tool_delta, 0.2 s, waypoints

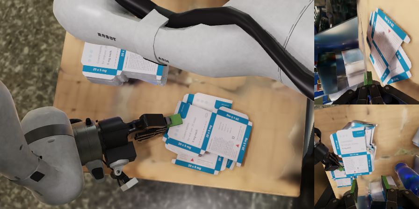R -202 894 400, 0 100 -1, 18 1 98, 52. L -146 1142 241, 91 31 27, -30 95 -8, 2. Camera 1198, -16 96 23, 99 16 0

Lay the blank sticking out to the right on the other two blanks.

R499499500500500502499 L500499500502500499498
